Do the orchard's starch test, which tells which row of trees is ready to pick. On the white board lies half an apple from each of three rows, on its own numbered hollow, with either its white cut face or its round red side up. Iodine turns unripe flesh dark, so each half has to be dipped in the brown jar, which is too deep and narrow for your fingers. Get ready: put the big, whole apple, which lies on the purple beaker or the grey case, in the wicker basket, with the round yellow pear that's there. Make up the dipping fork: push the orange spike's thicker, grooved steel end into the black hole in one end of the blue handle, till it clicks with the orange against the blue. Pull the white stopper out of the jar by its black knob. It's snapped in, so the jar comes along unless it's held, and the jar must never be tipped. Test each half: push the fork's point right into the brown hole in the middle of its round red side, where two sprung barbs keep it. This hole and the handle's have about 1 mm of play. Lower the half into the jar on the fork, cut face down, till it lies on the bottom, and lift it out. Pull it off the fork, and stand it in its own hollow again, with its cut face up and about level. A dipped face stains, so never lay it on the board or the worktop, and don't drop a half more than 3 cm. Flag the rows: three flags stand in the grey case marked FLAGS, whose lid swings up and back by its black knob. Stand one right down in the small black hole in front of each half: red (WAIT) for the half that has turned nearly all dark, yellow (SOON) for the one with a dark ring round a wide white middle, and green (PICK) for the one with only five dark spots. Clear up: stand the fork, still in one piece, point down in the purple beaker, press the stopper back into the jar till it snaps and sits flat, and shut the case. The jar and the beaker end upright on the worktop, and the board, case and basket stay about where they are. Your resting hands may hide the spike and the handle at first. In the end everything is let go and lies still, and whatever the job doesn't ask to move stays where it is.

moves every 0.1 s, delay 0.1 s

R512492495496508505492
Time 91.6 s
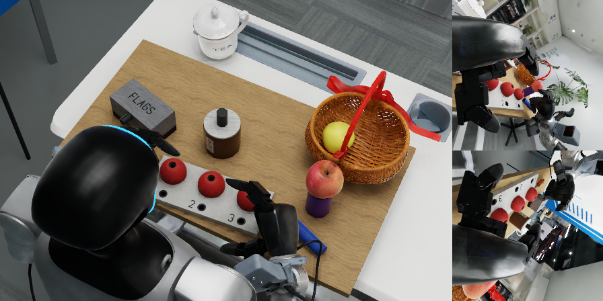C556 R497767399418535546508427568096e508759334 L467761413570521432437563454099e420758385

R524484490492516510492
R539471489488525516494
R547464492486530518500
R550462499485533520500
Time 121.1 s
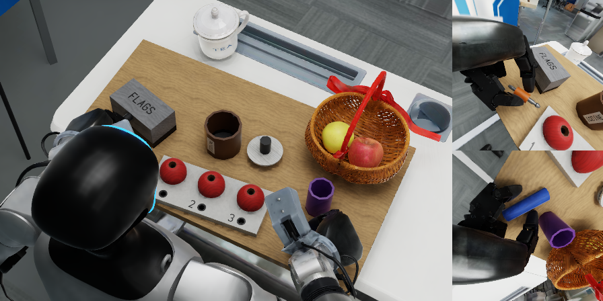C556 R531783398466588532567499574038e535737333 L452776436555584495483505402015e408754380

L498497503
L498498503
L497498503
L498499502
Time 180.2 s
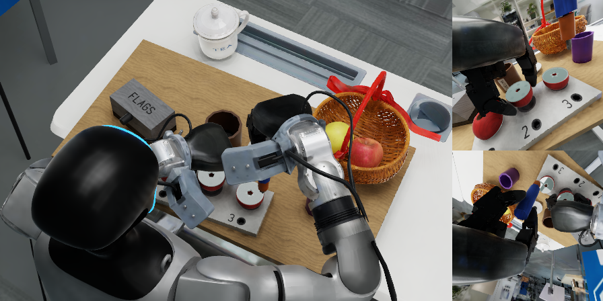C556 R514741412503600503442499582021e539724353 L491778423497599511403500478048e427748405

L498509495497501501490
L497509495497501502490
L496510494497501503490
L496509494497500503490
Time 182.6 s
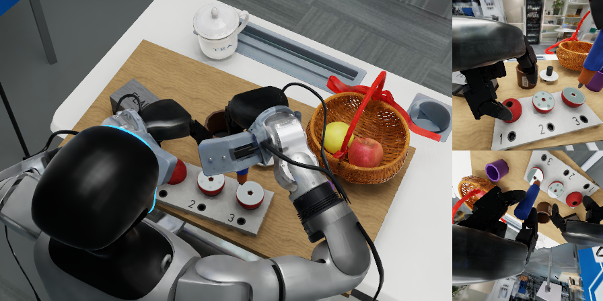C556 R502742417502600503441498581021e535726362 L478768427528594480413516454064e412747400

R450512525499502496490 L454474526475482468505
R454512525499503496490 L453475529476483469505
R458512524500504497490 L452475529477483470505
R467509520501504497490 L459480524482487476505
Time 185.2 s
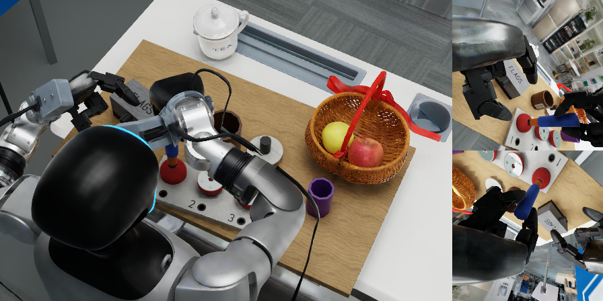C556 R474752431507600505443500582021e516728382 L452756441580548464448525418065e403745391

R500510498
R500510498
R501510497497500499490
R501510497497500499490
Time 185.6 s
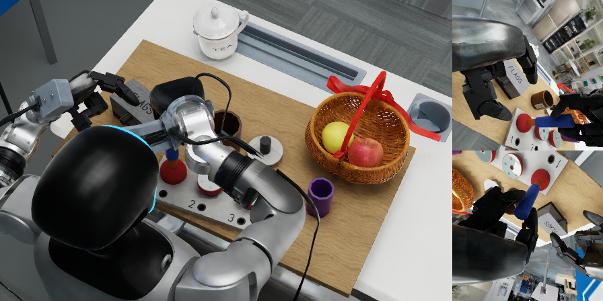C556 R474754431507600504443500582021e516729382 L452756441580548464448525418065e403745391

R501510497496500499490
R501512495495501499490
R500500500500500500490
hold
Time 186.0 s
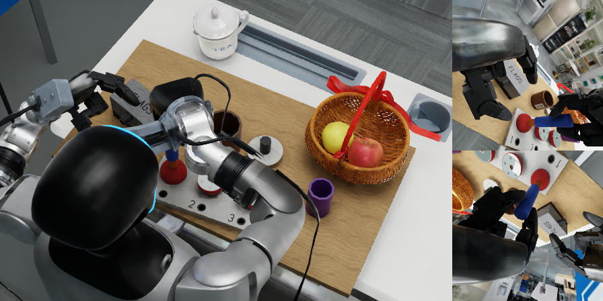C556 R474754431507600505443500582021e516729382 L452756441580548464448525418065e403745391

hold
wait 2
R501494500
R500487500
R501477501
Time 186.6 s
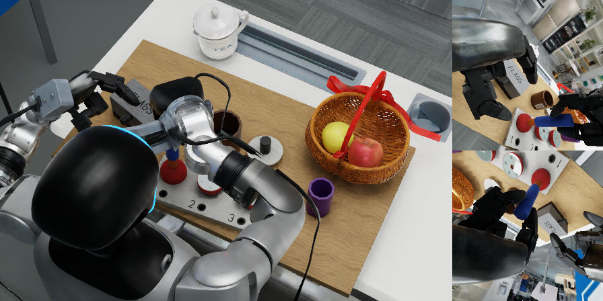C556 R474753431508600505443500582021e516728382 L452756441580548464448525418065e403745391

R502472503499501501490
R511467511499503501490
R519464519499504501490
R530469529499506501490
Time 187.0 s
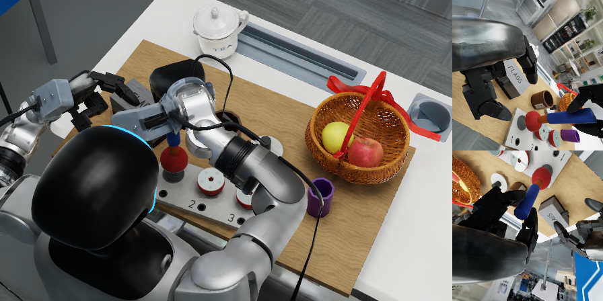C556 R476743433508600505444500583021e516722384 L452756441580548464448525418065e403745391

R535475534498506502490
R539488534498506502490
R540496532498506503490
R533507521499505502490
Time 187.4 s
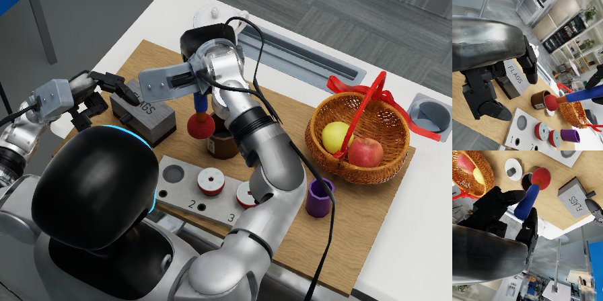C556 R488736445509600504450501587021e515714385 L452756441580548464448525418065e403745391

R527513513499505502490
R515509505500503501490
R507504502
hold
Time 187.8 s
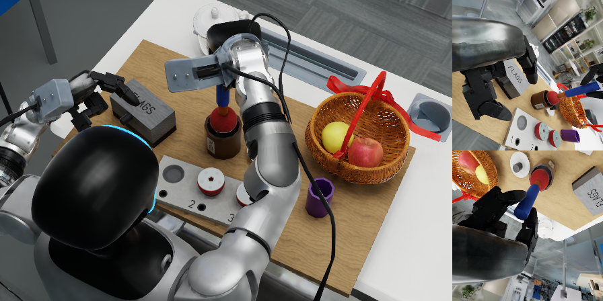C556 R496739449507600503454501589021e513713386 L452756441580548464448525418065e403745391

hold
hold
R501503501
R500506501
R499507501
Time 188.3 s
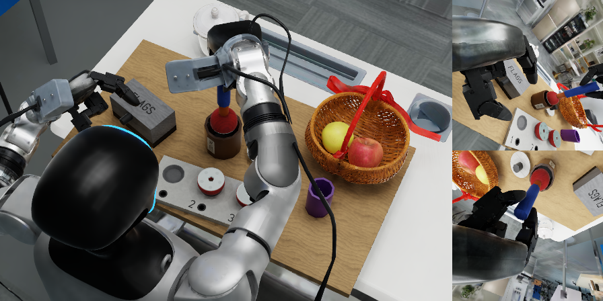C556 R497739449507600503454501589021e513714386 L452756441580548464448525418065e403745391

R498508500
R499508500
R499507500
R499507500
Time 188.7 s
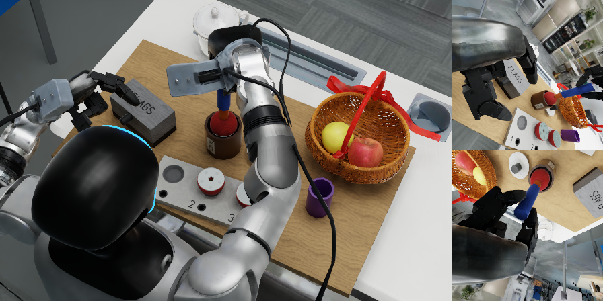C556 R497742450507600502455501589021e513715386 L452756441580548464448525418065e403745391

R499508500
R498507500
R498507500
R498508500
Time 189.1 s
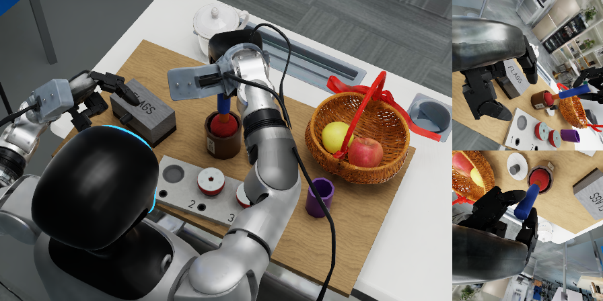C556 R497745449506600502455501589021e513716386 L452756441580548464448525418065e403745391

R498507500
R498507500
R499508500
R499508500
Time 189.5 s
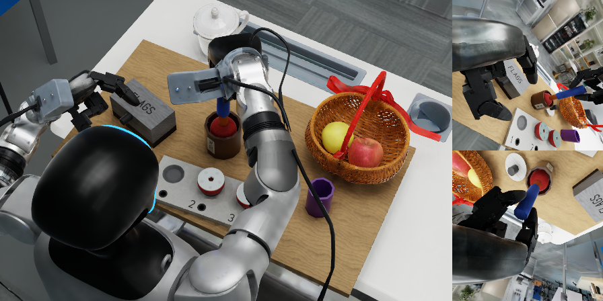C556 R497747449506600502455501589021e513718386 L452756441580548464448525418065e403745391

R499507500
R499508500
R499508500
R500508500
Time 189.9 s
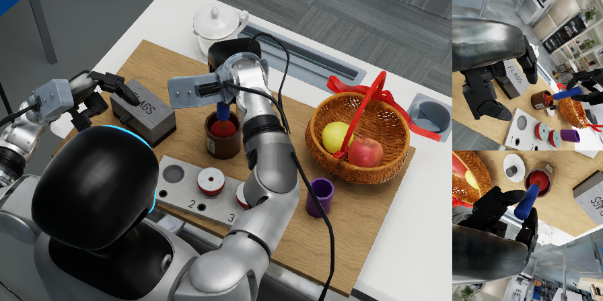C556 R496750449506600503455501589021e513719386 L452756441580548464448525418065e403745391

R500508500
R499508500
R499508500
R499508500
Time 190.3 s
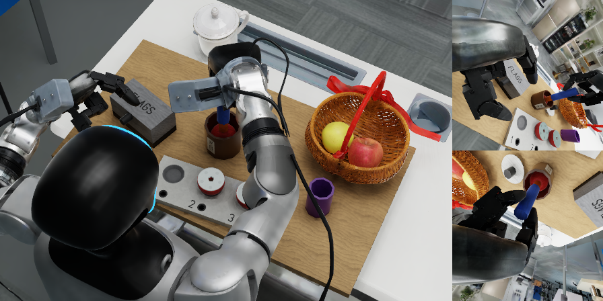C556 R497752449506600503455501589021e513720386 L452756441580548464448525418065e403745391

R500508500
R499508499
R500508499
R499507500
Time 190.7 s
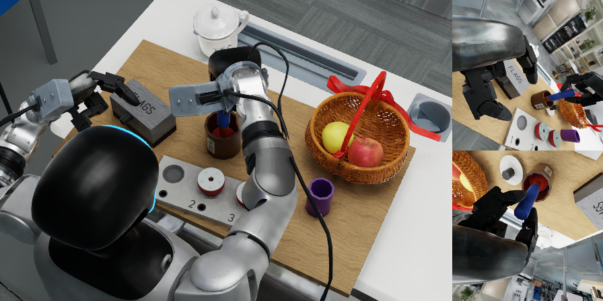C556 R497755449506600502455501589021e512721386 L452756441580548464448525418065e403745391

R499507499499500499490
R500509497
R500508497498500499490
R500509496497500499490
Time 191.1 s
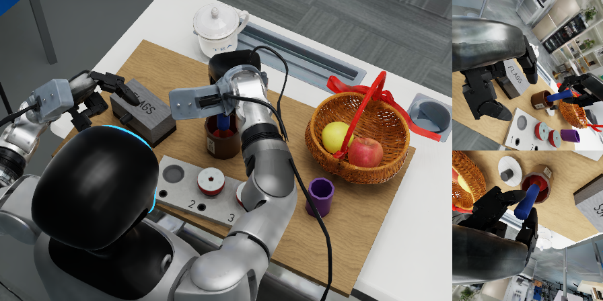C556 R497757449506600503455500589021e512722385 L452756441580548464448525418065e403745391

R500500500500500500490
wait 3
R500493500 L500500500500500499506
R499484501 L500500500500500499506
R499472501500499499490 L500500501500500500506
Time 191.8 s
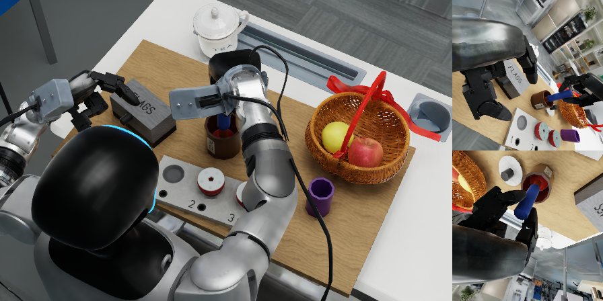C556 R497756449507600503455501589021e513721385 L452756441580548464448525419065e403745391

R498464501 L500501501499500500505
R498462501 L500501500499500500505
R497464500 L501500500500500500505
R499467499500501502490 L501499500500500499505
